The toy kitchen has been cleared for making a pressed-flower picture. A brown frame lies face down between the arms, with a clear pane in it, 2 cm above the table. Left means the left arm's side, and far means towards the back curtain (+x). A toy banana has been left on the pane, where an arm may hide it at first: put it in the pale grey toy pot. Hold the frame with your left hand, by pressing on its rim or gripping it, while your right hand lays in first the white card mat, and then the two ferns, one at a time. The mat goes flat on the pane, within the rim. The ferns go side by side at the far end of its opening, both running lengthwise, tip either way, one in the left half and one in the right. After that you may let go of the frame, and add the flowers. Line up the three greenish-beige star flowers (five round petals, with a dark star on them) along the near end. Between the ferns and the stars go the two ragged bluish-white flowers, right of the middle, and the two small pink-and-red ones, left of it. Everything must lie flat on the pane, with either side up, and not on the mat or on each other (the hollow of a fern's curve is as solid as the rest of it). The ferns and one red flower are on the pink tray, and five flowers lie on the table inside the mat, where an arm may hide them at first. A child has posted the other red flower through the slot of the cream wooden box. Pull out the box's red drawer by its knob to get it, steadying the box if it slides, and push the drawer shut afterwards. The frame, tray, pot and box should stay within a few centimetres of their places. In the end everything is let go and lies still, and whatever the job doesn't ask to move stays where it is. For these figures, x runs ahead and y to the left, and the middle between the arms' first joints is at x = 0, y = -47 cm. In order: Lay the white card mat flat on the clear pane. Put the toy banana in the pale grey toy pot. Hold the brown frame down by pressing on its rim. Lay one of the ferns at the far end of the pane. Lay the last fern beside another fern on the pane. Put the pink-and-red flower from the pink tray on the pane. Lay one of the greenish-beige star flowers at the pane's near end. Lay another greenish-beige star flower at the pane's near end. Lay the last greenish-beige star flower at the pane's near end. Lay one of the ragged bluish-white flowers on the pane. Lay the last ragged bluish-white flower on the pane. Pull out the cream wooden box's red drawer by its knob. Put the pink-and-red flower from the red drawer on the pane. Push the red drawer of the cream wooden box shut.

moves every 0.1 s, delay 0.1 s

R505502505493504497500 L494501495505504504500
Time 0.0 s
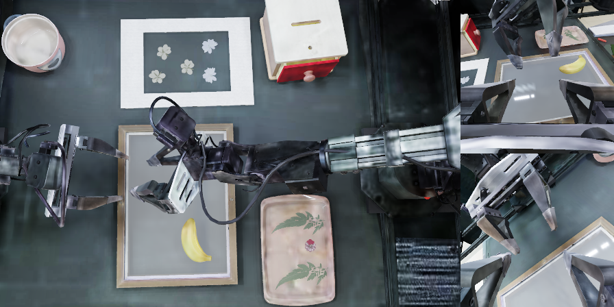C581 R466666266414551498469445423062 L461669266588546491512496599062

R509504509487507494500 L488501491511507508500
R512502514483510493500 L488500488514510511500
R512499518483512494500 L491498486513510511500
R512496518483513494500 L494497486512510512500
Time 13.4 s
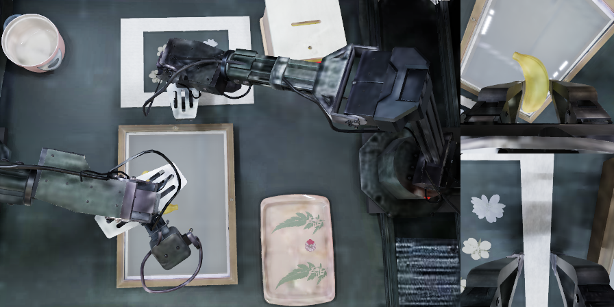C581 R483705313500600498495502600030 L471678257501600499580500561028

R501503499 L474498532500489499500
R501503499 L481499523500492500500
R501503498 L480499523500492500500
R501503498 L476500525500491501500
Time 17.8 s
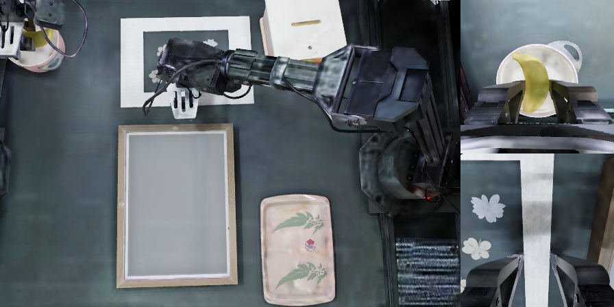C581 R483705313500600498495502600030 L405693339502600502498498600028

R501503498 L496516494
R501503498 L497515494
R501503498 L497516494
R501503498 L498513495
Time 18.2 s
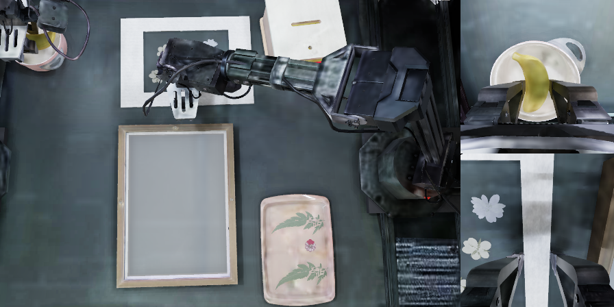C581 R483705313500600498495502600030 L405696339502600502498498600028

R501503498 L497511494
R501503499 L496508494
R501503498 L497507494
R501503499 L497506494
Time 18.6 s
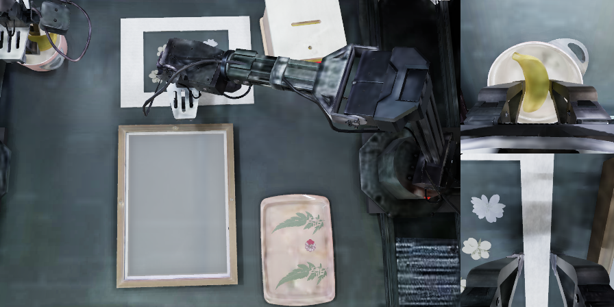C581 R483705313500600498495502600030 L405698339502600502498498600028

R501503498 L497506494
R501503499 L498505496
R501503498 L498503497
R501503498 L499502498
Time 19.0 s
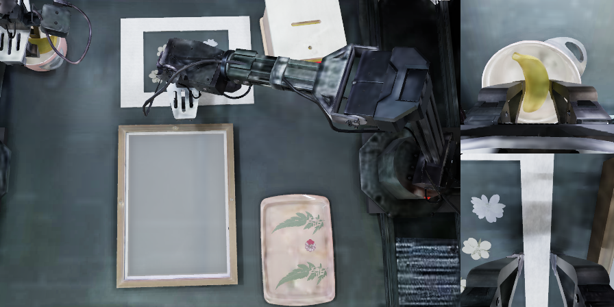C581 R483705313500600498495502600030 L404699338501600501498499600028

R502503498
R501503498
R501503498
R501503499
R501503499
R502503498
R502503498500499499490 L500500499500500500514
R501503498 L500499500500500500514
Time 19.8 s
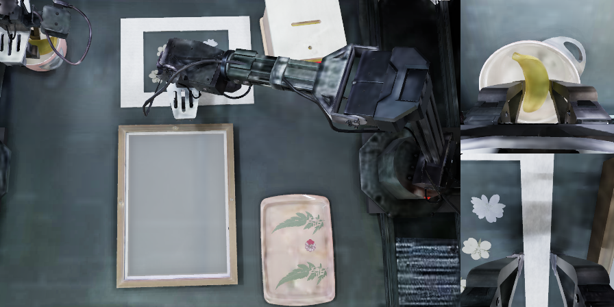C581 R483705313500600498495502600030 L404700338501600500498500600030

R501503498 L500499500500500500509
R501503498
R501503499
R501503499
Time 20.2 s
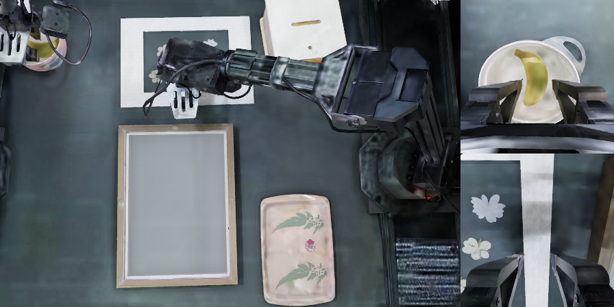C581 R483705313500600498495502600030 L404700337501600500498500600041

R501499498 L500485500
R501495498 L500470500
R502493499 L501458502
R501492498 L503466505
R499482499 L507464494
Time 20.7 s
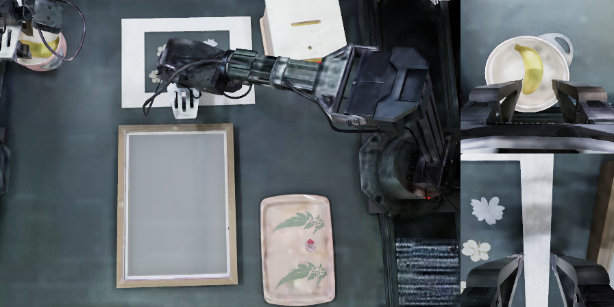C581 R484705312501600498495502600030 L403691336500600498498502600041

R499471500 L511457484
R499463499 L517467472
R497456499501499503490 L521483466
R496454499501498504490 L521494463
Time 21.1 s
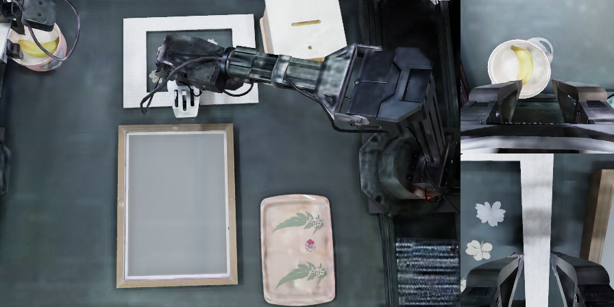C581 R485700312504600496495504600030 L406680330500600499497501600041

R496463499501498504490 L513499471
R498471493502493504490 L512499471
R501476489502489504490 L514501467
R504477483501486503490 L517501461
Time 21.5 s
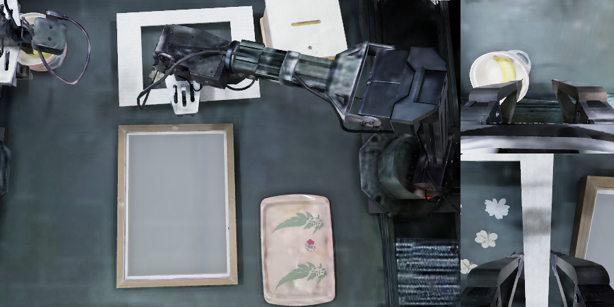C581 R485692311503600496490504599030 L411680319501600500497500600041

R504481487501490503490 L513501471
R505486487501490502490 L512501472
R506488486501488502490 L513501468
R506489482501486503490 L517501461
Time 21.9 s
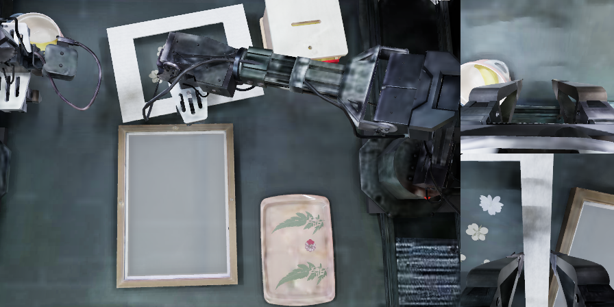C581 R487690306503600496476504597030 L416680309501600500497501600041

R505489487501490503490 L513501471
R505490487501490503490 L512501472
R506491485501488502490 L514501469
R507491482501486502490 L517501461
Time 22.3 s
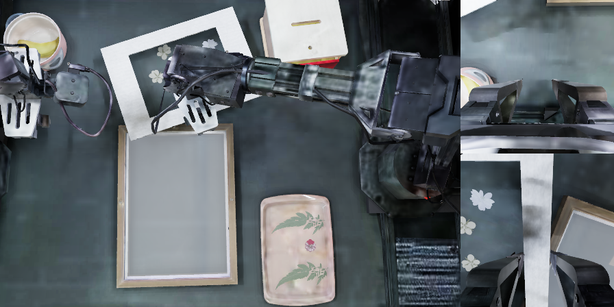C581 R490689301503600496463505593030 L421680298501600499497501600041

R505491486501490502490 L512501471
R505491487501490502490 L512501472
R506491486501488502490 L514502469
R507491483501486503490 L517502462
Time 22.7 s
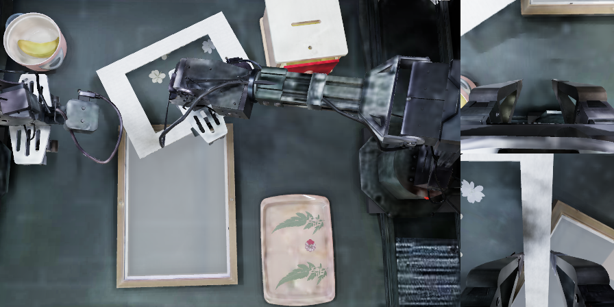C581 R492689297504600496451505587030 L426680287501600499496501600041

R505491487501490503490 L515500472
R506492487501490502490 L517499473500501499500
R507492486501488502490 L519499469
R507492483501485502490 L521499461
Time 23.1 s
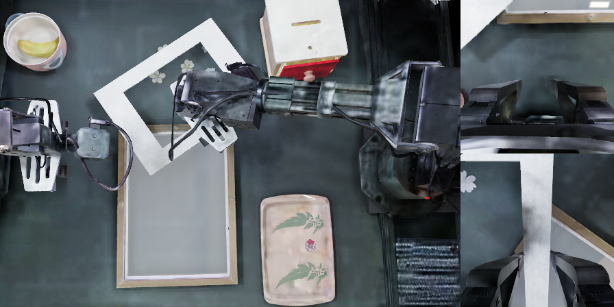C581 R494689292503600497439505579030 L430681276500600499497501600041

R505493486501489502490 L516499470
R505492487501490502490 L516499470
R507493486501488502490 L518499468
R507493483501486502490 L521499461
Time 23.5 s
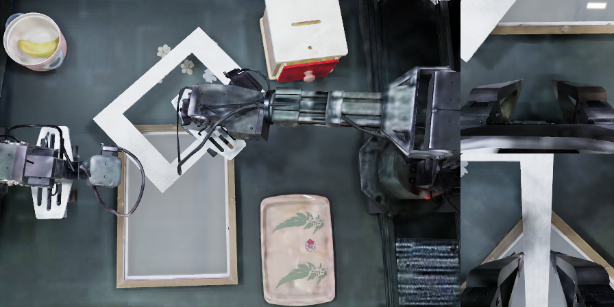C581 R497689287504600497429505570030 L435682265500600499496501600041

R505493487501489502490 L516499470
R506493488501489502490 L516499470500500498495
R507494486501488502490 L519499466500499498495
R507494484501486503490 L521499459
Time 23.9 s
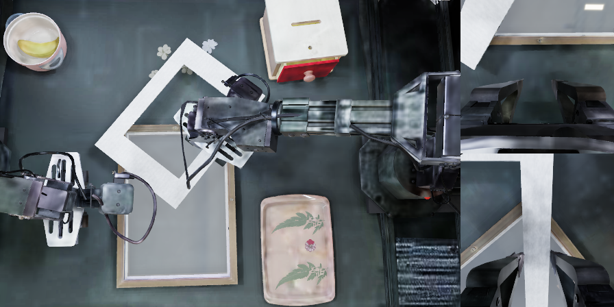C581 R499689282504600497420505559030 L440682255500600499496501600038

R505495487501489502490 L516498469
R506494487501490502490 L515497469
R507494486501488502490 L517498466
R508494483501486502490 L519498459
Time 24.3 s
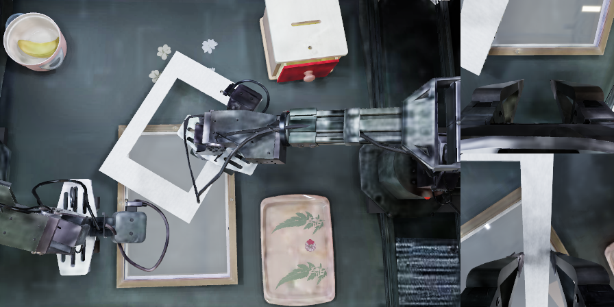C581 R502689277504600497412505548030 L445682244500600499496501600037

R505495487501489502490 L514498468
R507495485501487502490 L513506471
R509495482501484502490 L515514470
R508495484501486502490 L513513474
